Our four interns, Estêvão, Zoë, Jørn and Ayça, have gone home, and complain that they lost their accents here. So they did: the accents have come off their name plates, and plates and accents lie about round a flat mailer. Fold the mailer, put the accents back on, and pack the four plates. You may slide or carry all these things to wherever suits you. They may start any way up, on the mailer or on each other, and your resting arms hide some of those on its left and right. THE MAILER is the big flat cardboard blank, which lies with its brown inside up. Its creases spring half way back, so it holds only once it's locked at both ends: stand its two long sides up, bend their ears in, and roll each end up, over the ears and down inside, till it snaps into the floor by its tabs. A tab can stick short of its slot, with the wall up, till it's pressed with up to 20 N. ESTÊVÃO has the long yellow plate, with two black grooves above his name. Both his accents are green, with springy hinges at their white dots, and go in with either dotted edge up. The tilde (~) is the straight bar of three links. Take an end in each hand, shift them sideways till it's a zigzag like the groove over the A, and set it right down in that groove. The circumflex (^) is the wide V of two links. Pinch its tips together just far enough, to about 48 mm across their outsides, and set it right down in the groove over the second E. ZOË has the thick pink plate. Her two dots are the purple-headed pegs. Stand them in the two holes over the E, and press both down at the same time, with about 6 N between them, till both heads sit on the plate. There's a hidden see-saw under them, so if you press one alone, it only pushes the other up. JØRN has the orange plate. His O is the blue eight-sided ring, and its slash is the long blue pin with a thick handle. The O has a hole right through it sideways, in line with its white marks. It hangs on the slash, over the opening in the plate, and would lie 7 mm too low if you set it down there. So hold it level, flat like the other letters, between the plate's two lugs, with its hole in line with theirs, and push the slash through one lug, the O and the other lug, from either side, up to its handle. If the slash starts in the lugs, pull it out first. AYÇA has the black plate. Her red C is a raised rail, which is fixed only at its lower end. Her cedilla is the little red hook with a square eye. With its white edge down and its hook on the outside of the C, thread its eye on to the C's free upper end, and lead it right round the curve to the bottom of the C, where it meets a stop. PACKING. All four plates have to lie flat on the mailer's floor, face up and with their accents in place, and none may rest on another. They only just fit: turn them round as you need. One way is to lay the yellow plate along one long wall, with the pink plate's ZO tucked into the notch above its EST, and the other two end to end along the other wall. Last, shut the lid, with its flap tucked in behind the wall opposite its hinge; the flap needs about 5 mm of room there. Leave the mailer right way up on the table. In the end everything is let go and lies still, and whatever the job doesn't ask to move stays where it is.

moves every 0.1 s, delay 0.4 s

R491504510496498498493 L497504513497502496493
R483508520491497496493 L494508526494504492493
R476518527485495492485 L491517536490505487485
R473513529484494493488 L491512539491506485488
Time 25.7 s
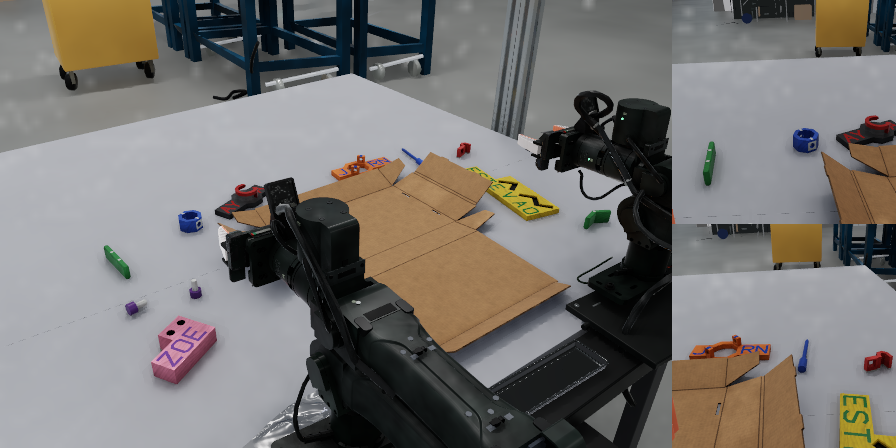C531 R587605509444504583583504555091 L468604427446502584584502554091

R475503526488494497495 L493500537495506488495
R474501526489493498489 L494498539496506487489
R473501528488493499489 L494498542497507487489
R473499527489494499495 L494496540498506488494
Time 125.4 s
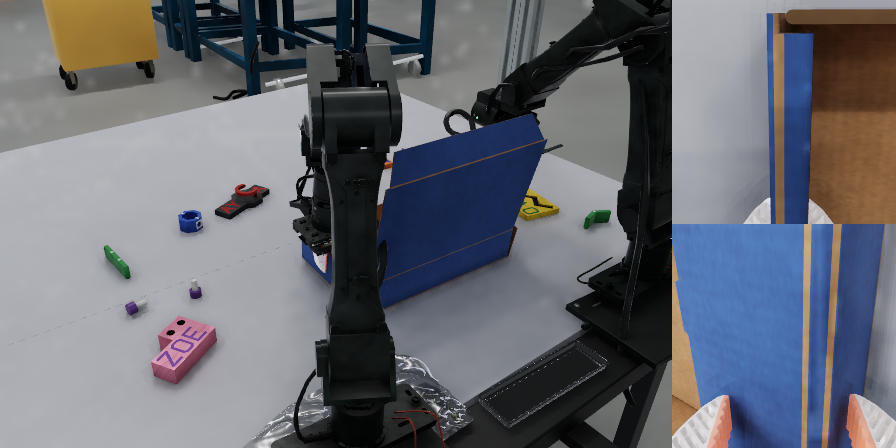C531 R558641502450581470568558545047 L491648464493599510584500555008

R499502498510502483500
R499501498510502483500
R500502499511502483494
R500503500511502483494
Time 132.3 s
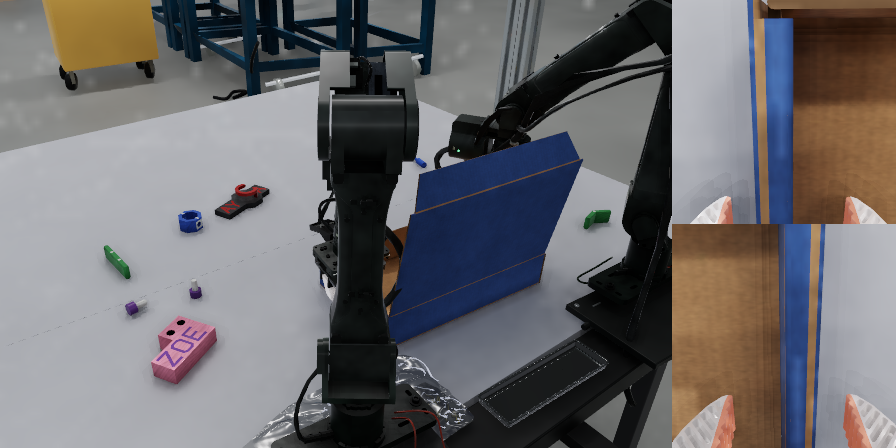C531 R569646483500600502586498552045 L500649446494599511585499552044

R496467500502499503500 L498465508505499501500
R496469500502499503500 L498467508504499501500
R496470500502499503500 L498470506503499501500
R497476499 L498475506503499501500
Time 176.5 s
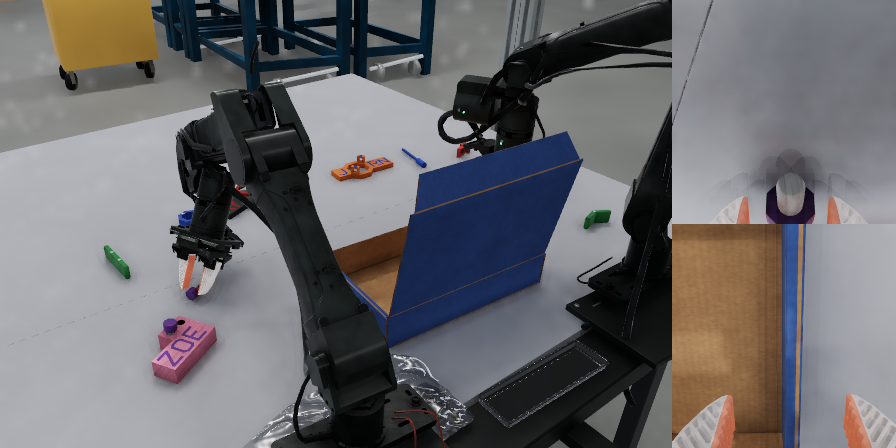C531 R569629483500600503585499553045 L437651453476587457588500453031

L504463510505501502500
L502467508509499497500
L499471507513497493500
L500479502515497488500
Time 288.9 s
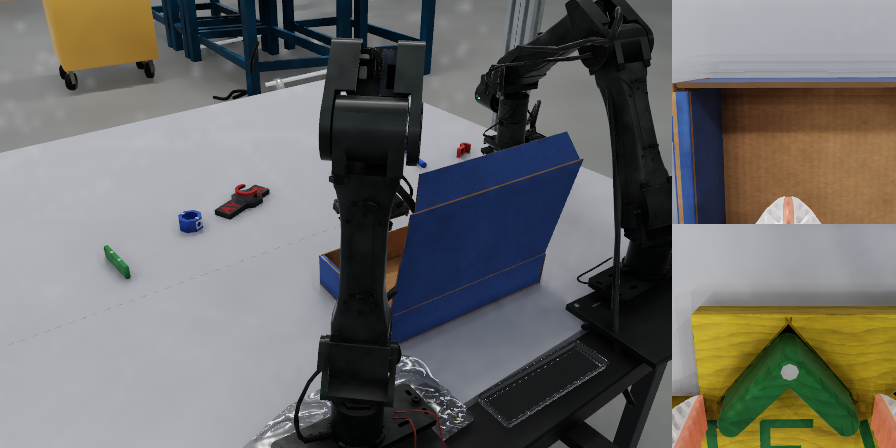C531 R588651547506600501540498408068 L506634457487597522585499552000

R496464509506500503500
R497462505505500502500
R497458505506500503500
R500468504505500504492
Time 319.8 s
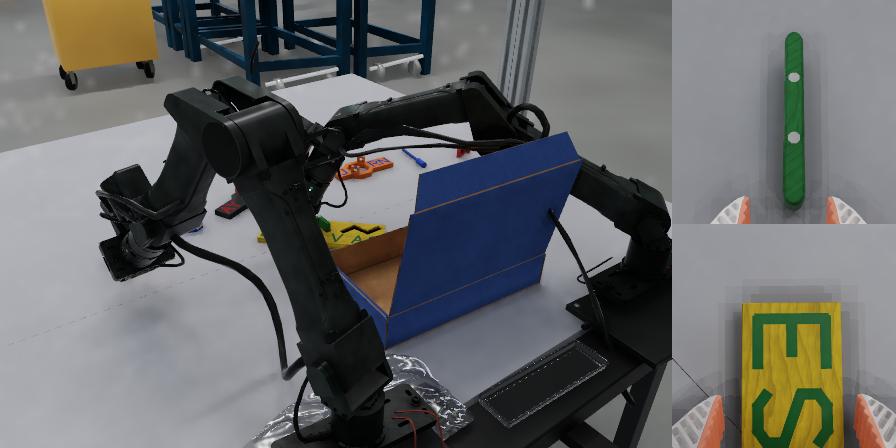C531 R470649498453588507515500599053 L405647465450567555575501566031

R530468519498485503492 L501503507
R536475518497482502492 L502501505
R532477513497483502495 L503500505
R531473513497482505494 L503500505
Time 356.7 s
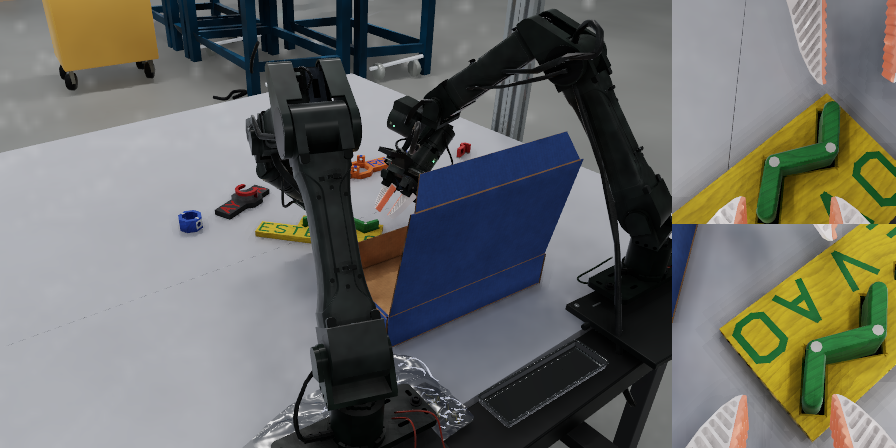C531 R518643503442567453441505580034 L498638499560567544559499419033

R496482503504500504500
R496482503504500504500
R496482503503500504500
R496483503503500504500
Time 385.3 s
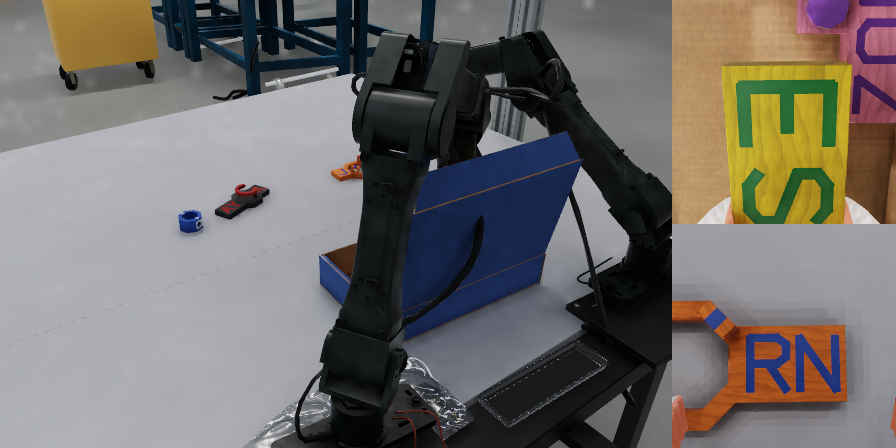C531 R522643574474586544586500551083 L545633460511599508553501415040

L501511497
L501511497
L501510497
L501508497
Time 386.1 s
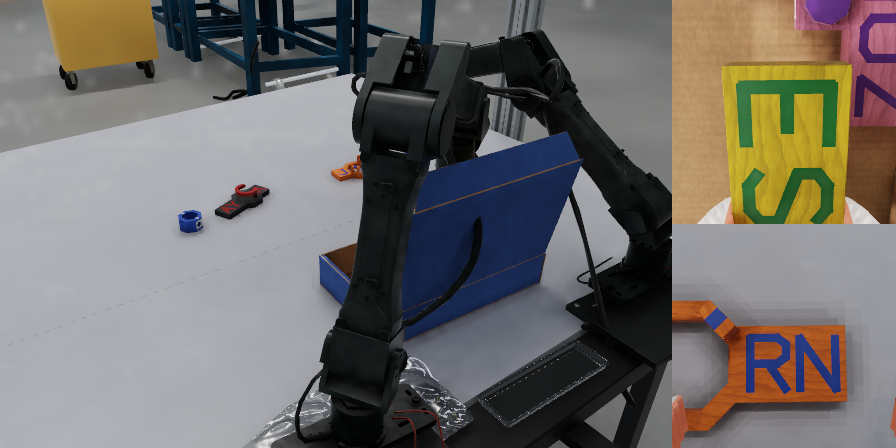C531 R522643574474586544586500551083 L545635459511599508553501415040

L501507498
L501507498
L501507498
L501506498
L500506498
L500505499
L500505499
L500504499
L500504499
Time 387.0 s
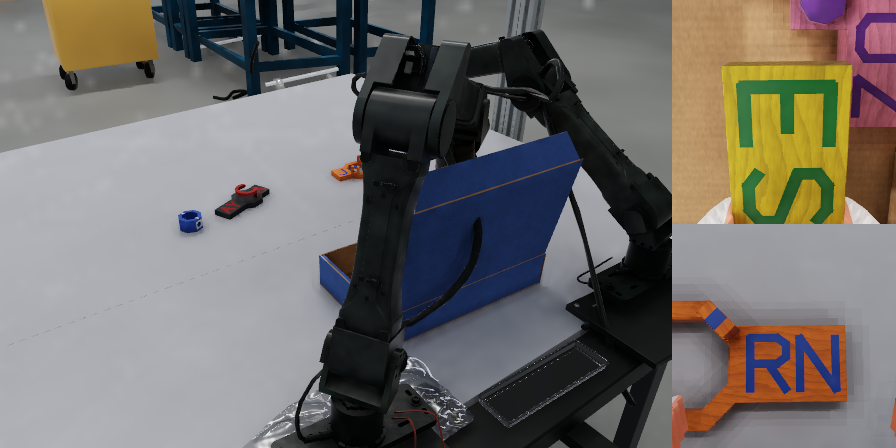C531 R522643574474586544586500551083 L545635459512599507552500415040

L500504499
L499504499
L499504499
L499503500
L500503500
L500503500
L500502500
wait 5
L500506500
L500509501
L499513500
L499514498
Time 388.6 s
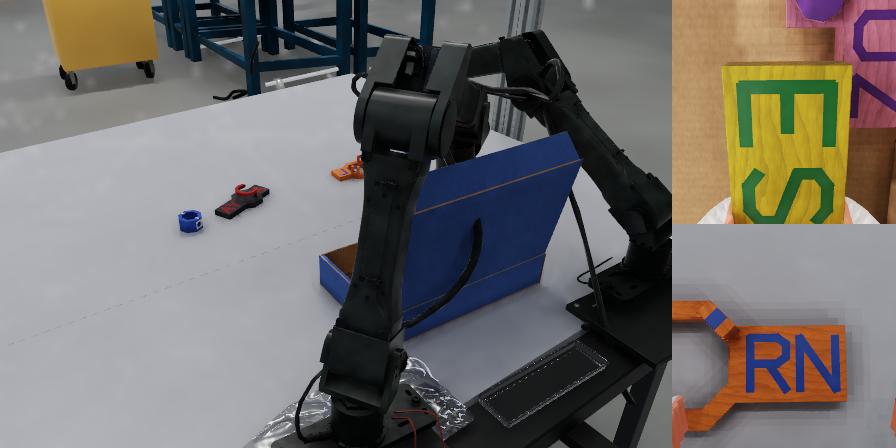C531 R522643574474586544586500551083 L545637459511599506552499415040

L499514498
L499513499
L499514499
L499514499
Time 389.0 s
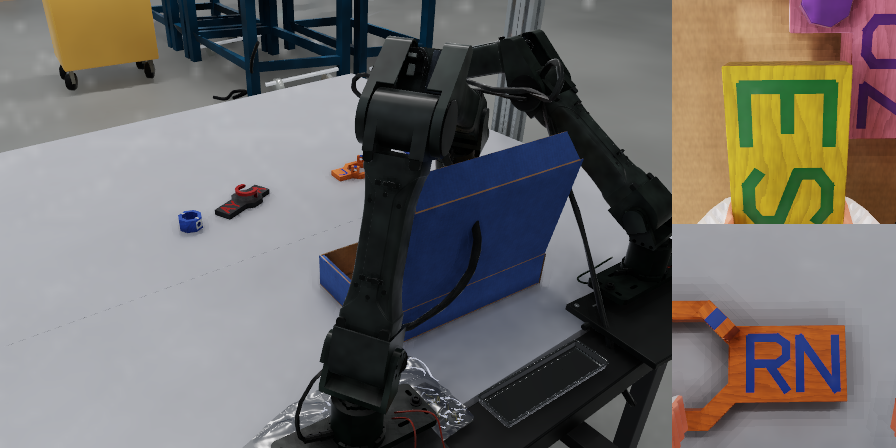C531 R522643574474586544586500551083 L545639459512599507552500415040

L499514498
L499514498
L499513498
L499511498
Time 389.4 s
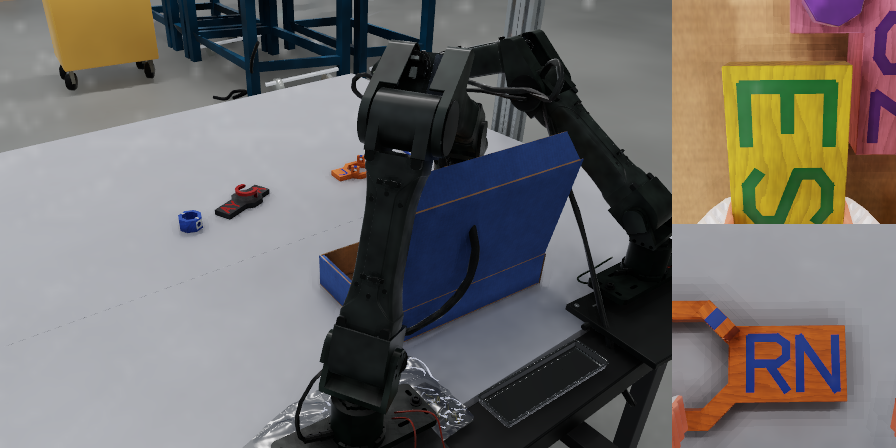C531 R522643574474586544586500551083 L545645459512599507552500415040

L499509499
L499509499
L500509499
L499510498
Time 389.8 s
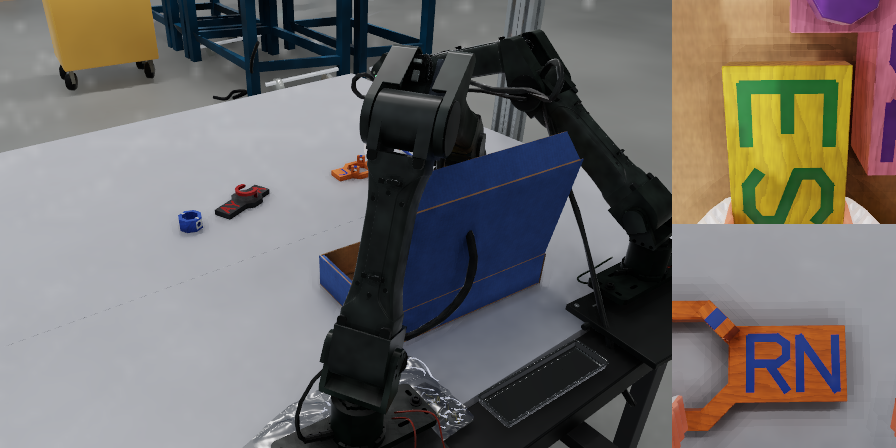C531 R522643574474586544586500551083 L545649459511599507552500415040

L499507498
L499504499
hold
hold
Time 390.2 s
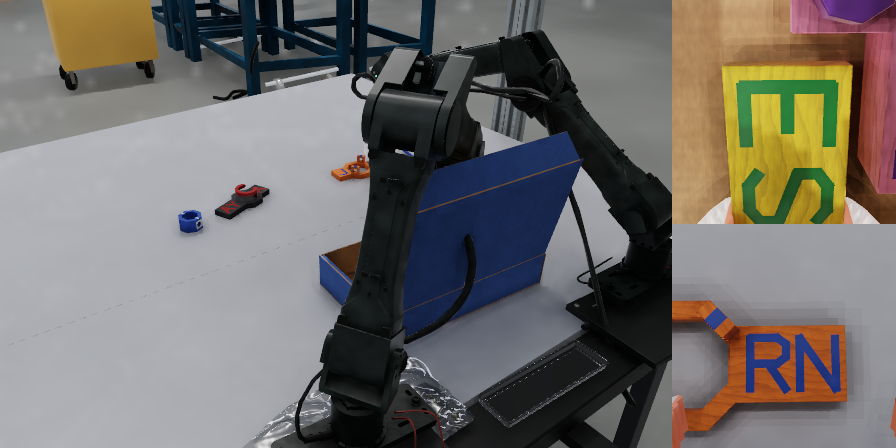C531 R522643574474586544586500551083 L545652459512599507552500414040

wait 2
R500504502 L500500500500500501516
R499508504 L500500500500500501516
R497512505 L500500500500500501511
R496513507
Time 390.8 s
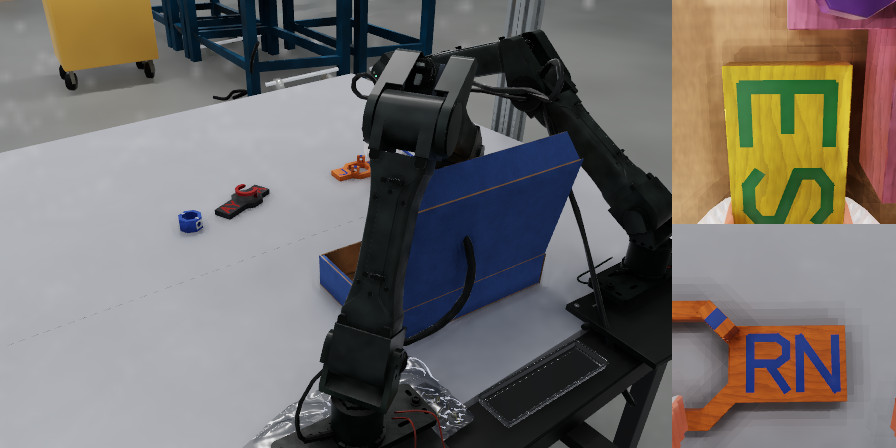C531 R522643574474586544586500551083 L545653459511599506552499414040

R495511508 L502487507503500499500
R495508509 L504473514506500498500
R495507509 L504465514506500498500
R495508510 L504458514507499497500
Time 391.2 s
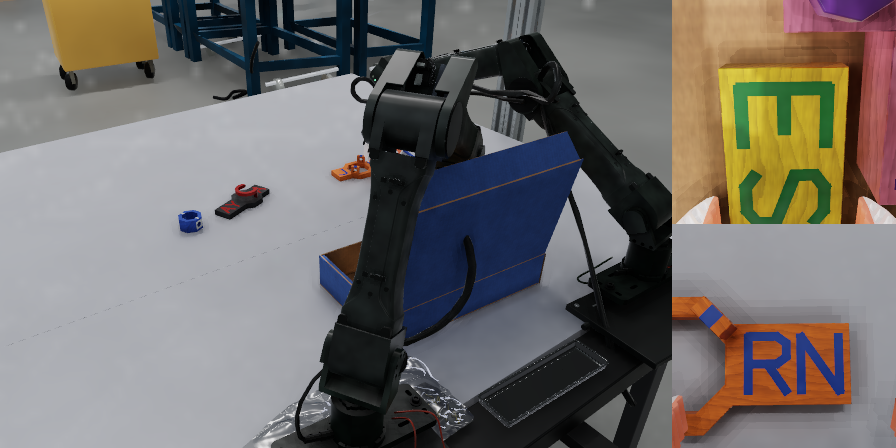C531 R522646574475587543586499551083 L545653459511599506552499414054

R496509510 L499454514508497497500
R496510510 L494452515508496497500
R498506507 L483454519509490498500
R500502505 L472457524510484499500
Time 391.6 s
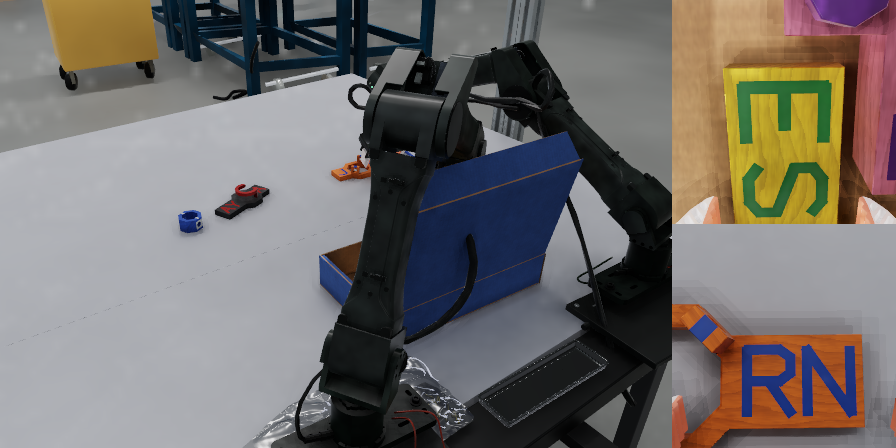C531 R521650576475587543586499551083 L545650459511599505552499414054

R501499505 L472464522510484499500
R501498505 L468466522510482500500
R501498504 L464467521509481500500
R501498504 L466470519508482500500
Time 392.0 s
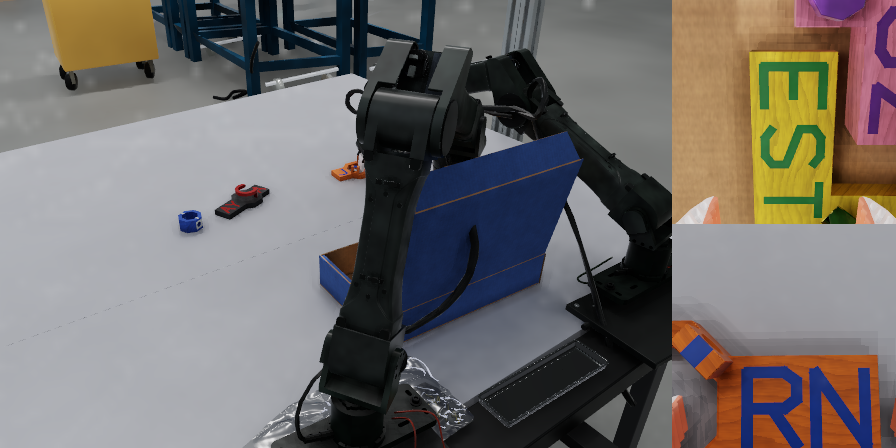C531 R520653577475586544586499551083 L542640460511599508556500417054

R501499504 L463472520509480501500
R501498504 L461473521509479501500
R501498504 L467475518509482501500
R501498504 L464476519509481501505
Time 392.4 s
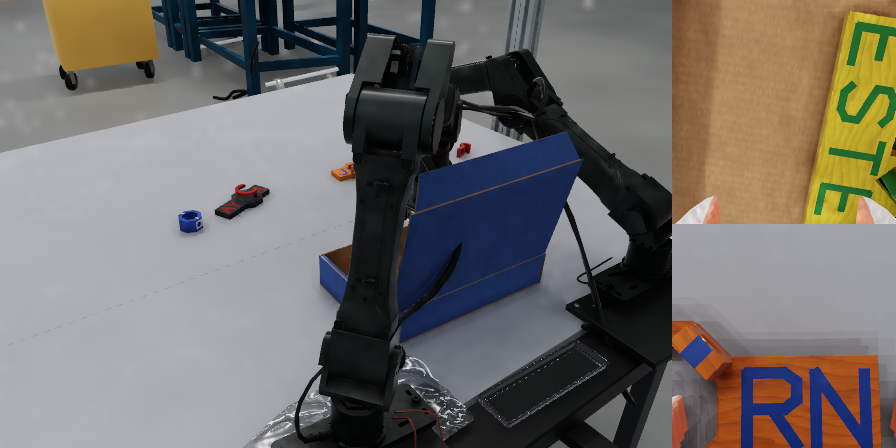C531 R519653577475586544586499551083 L534636464509599512567503426054

R501498504 L461478521510479501505
R501498504 L466479519510482501500
R501498504 L464480520510480501500
R501498504 L461482520510479501500
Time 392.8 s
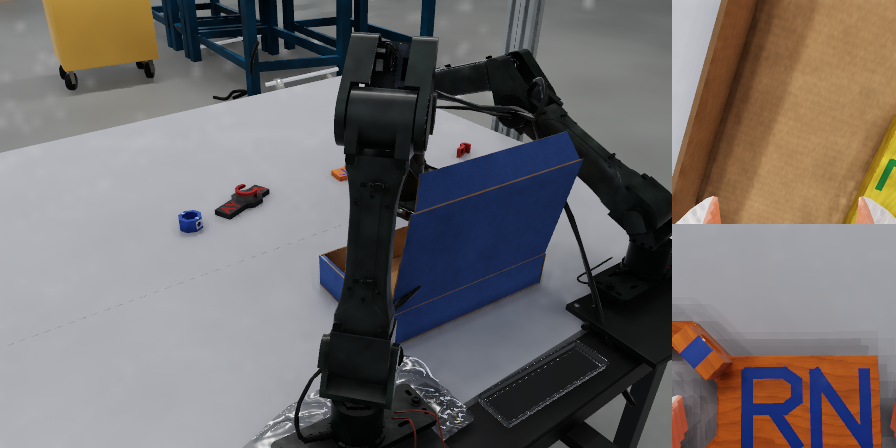C531 R519653577475586544586499551083 L523634467505599516579506439056

R501498504 L466483517509482501500
R501498504 L463486517509481502500
R501498504 L461489518509479502500
R501498504 L465490515507482501500
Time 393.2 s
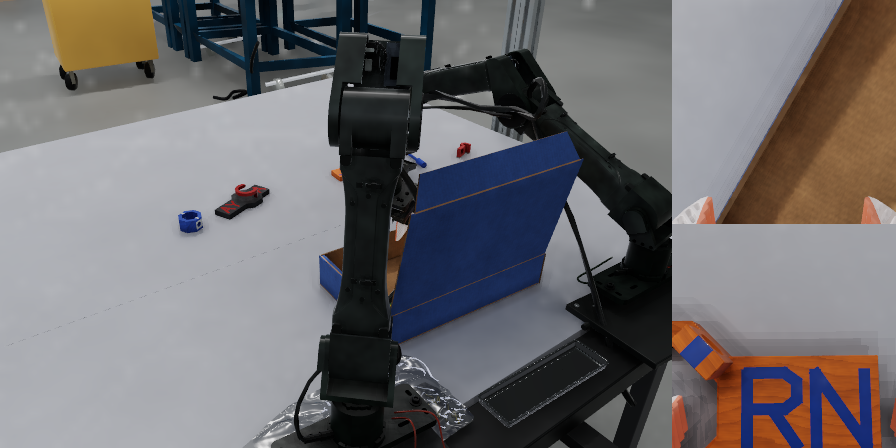C531 R519653577475586544586499551083 L512633472500598521589509456059

R501498504 L462493515507480501500
R501499504 L460494519508478502500
R501500503 L465495516506481502500
L462496516506480502505
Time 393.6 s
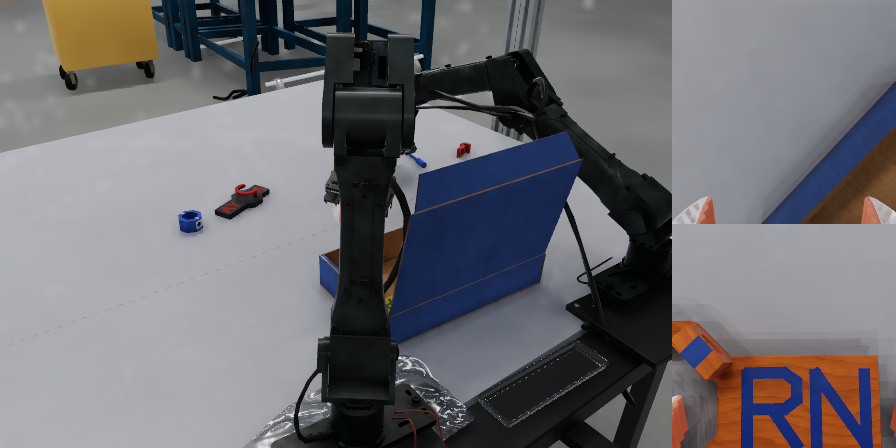C531 R519653577475586544586499551083 L504632475496596526595512471059

L458495520508479502505
L463494518508482502500
L461495517508480502500
L459496519509479502500
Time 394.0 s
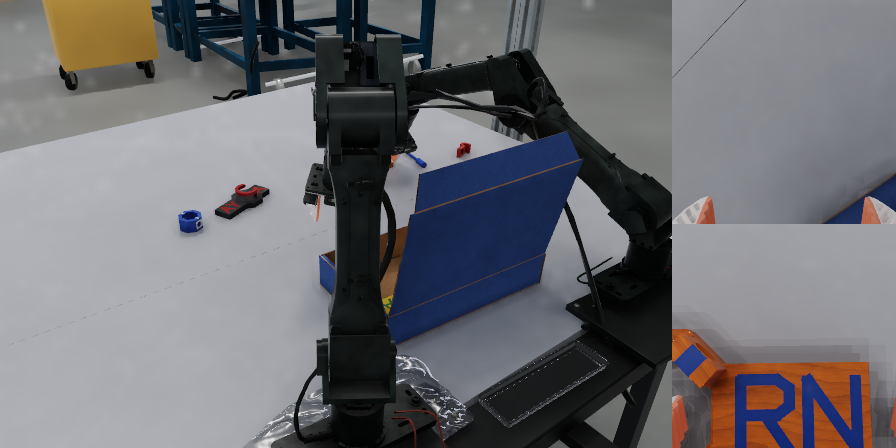C531 R520652578475586544586500550083 L494634479490595529599513490061

L463495517507481502500
L460496515507480502500
L457495518509478502500
L462494516508481502500
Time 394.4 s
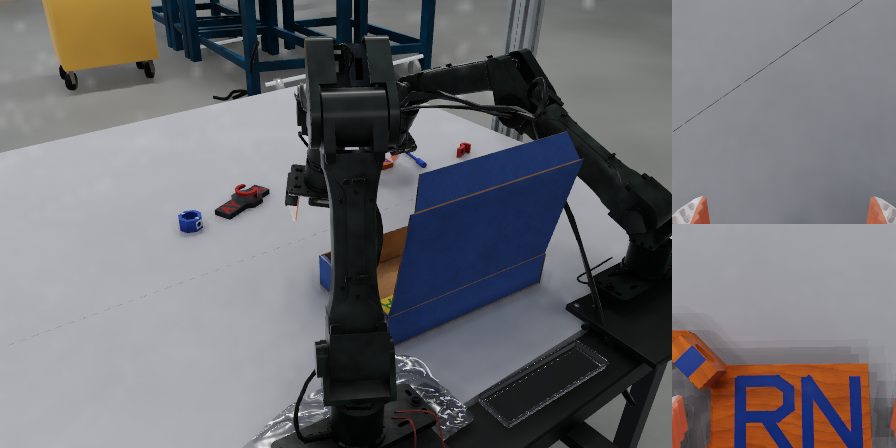C531 R520652578474586544586499551083 L485635483485593533599514505063

L459496515508480502500
L457496518509478502500
L462495515508481502500
L459496514508480502500
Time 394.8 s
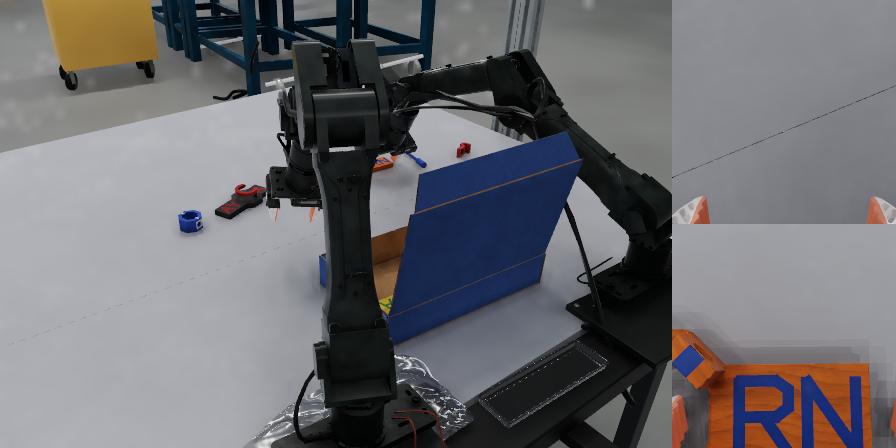C531 R520652578475586544586499551083 L475637487479591534596514523063

L456495517509478502500
L461494515509481503500
L458496513509480503500
L455496515509478503500
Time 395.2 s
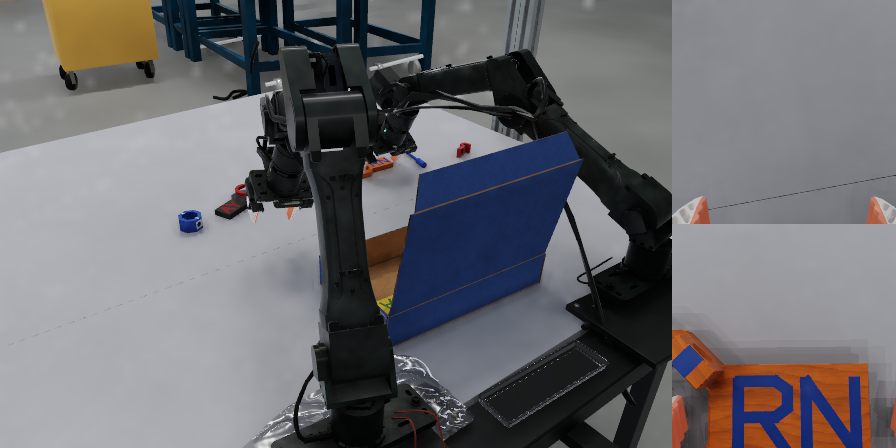C531 R520652578475586544586499551083 L465639492472589535590512541063

L460494513508481503500
L457496512509479503500
L457494513510479503500
L461494512509481503500
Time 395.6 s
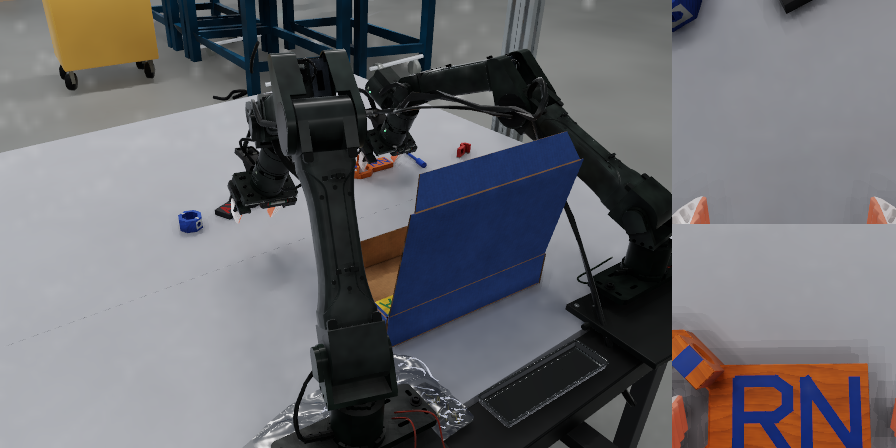C531 R520652578475586544586499551083 L455640497465587536582509557063

L463495509508482503500
L466493509508484503500
L467493508507485503500
L469492506507486503500
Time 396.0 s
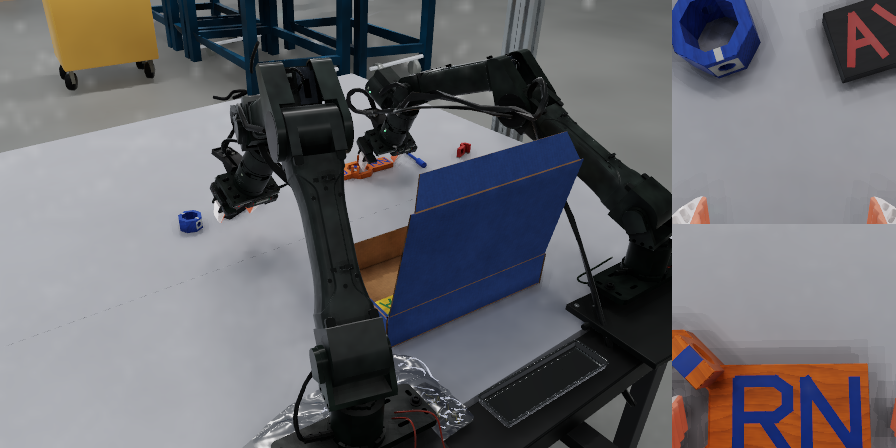C531 R520652578475586544586499551083 L446642500459585535572506569063

L472493505506488503500
L477493503505490503500
L478493503504491503500
L478492503504491503500
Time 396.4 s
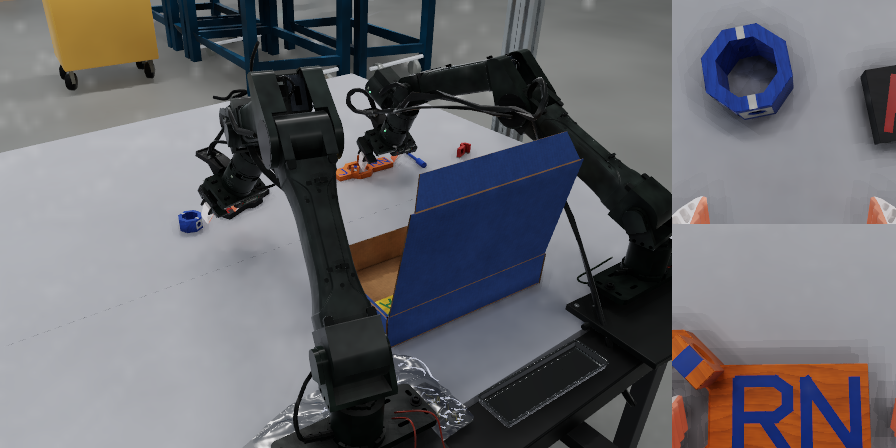C531 R520652578475586544586499551083 L439643503455582534563503577063

L477492503504491503500
L477494501504490503500
L480494499503491502500
L483494498502493502500
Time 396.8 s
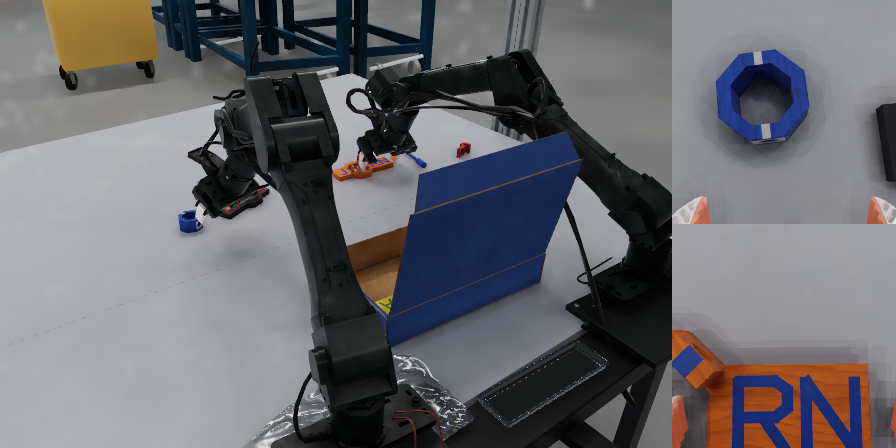C531 R520652578475586544586499551083 L436643505452581533559501581063

L485493498502494502500
L486492499502495503500
L486493498502495503500
L486493498501496503500
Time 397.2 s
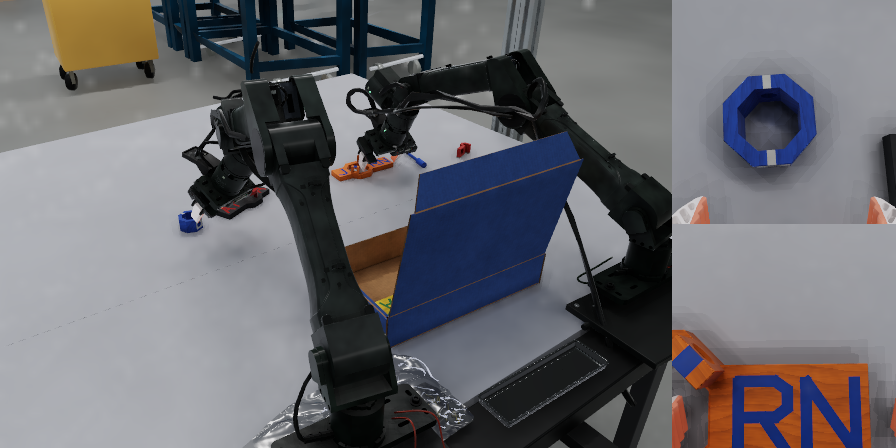C531 R520652578475586544586499551083 L434644506450580533555499584063

L486493498501496502500
L486493498502496502500
L486493498502496502500
L487494498501496502500
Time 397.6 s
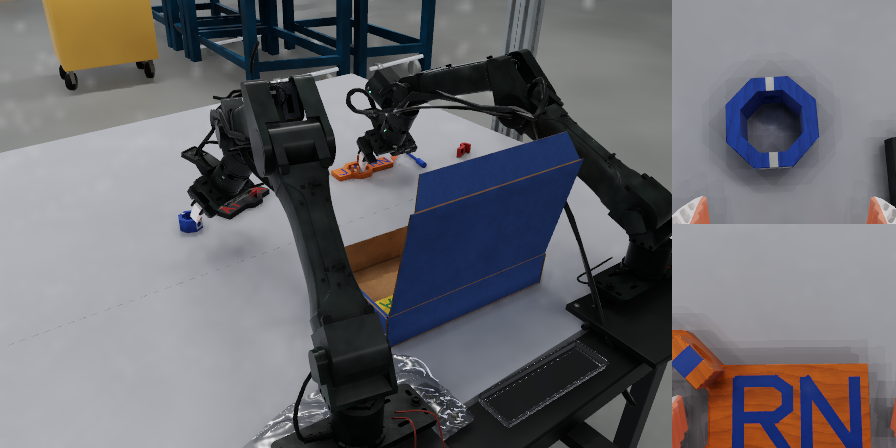C531 R520653578475586544586499551083 L433643505450580532554499584063

L487493499502496502500
L487493499502496502500
L487494499502496502500
L487493499502496502500
L487493498501496502500
L487493499502496502500
R500500500500500500492 L487493499502496502500
R500500500500500500492 L487493499502496502500
R500500500500500500484 L487494499502496502500
R500500500500500500484 L487494499502496502500
R500500500500500500484 L487494499502496502500
R501501499499500499489 L487494499502496502500
R501502497499499499492 L487494499502496502500
R501502498499499499492 L489494499501496502500
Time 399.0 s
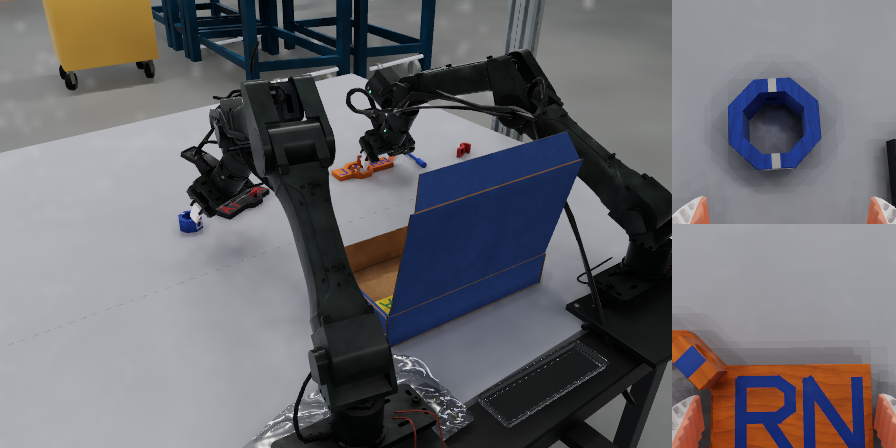C531 R520652579474586544586500551067 L433643505450580532554499584063

R500502498499499499492 L492495499501497502500
R500502498 L497497500
R501502498
R500502499
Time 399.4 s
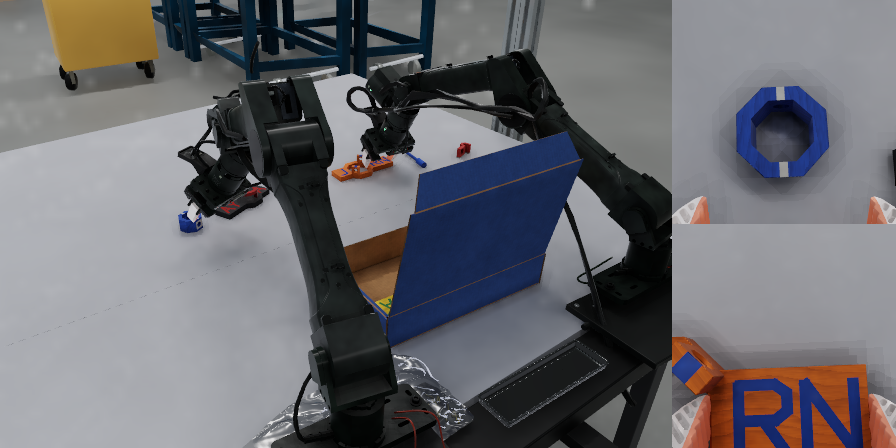C531 R519652579473586545586500551062 L431643505449580532552499585063

R500502498
R500491499501500500490
R499480500
R498473497
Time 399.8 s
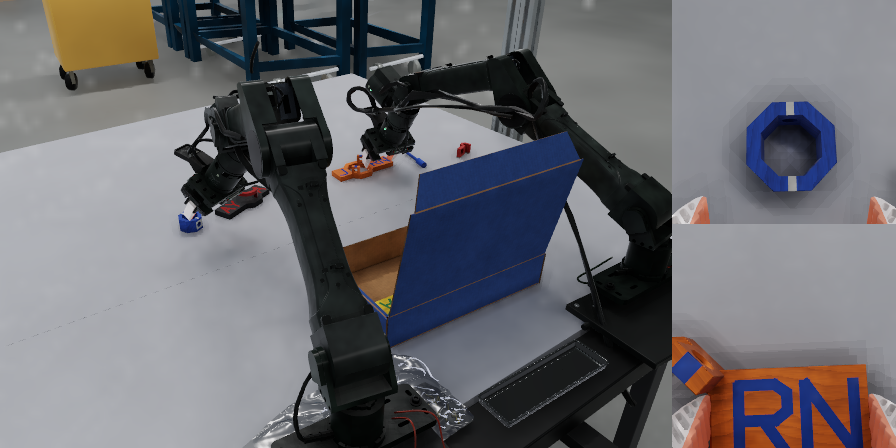C531 R520652579474586544586500551062 L430642505448579532551499586063

R495465497
R491466484501503503490
R488467471500507503490
R489467466500510503490
R483465460501512504490
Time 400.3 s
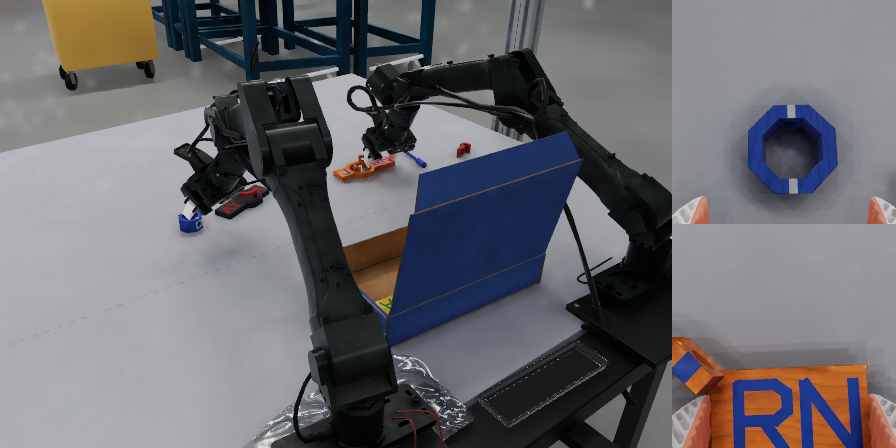C531 R521651577476588542586500550062 L430642505447579532550499586063

R485467458501513504490
R488471459500515503490
R490474460501516503490
R491476459502516503490
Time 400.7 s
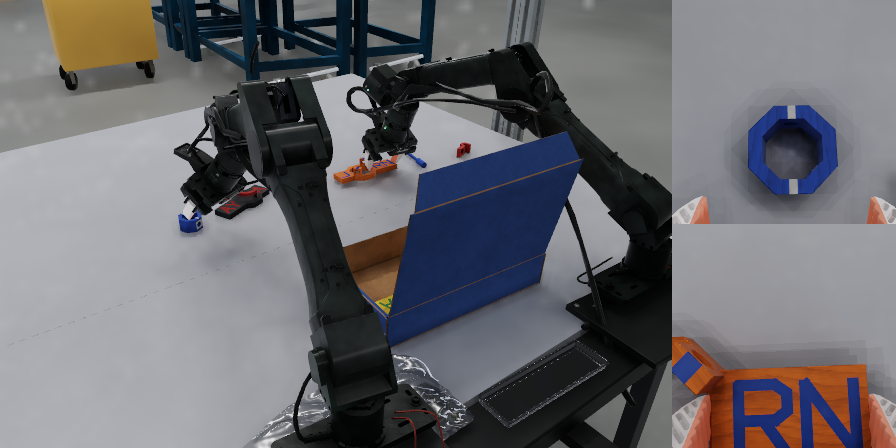C531 R520649568480590539589500545062 L430642505447579532550499586063

R492477458502516502490
R491476458503516503490
R491476458504517503490
R492477459505516503490
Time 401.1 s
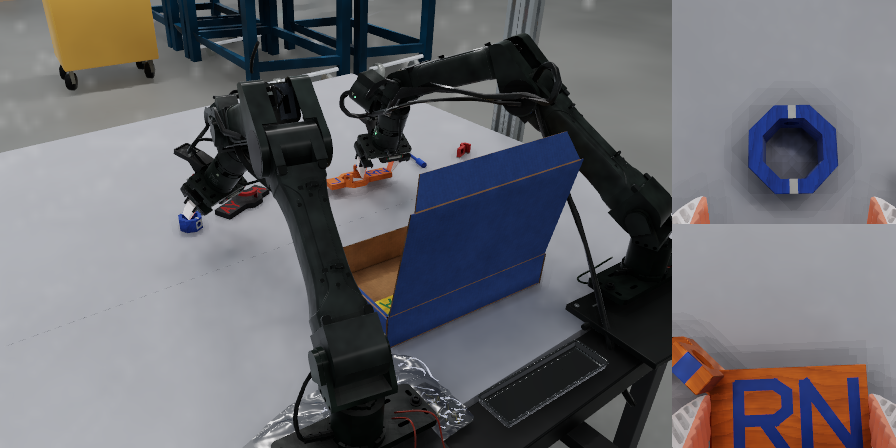C531 R517649554486591538594500535062 L430642505447579532550499586063

R492477459506516503490
R493478459506516503490
R494478460507516503490
R493479461508516504490
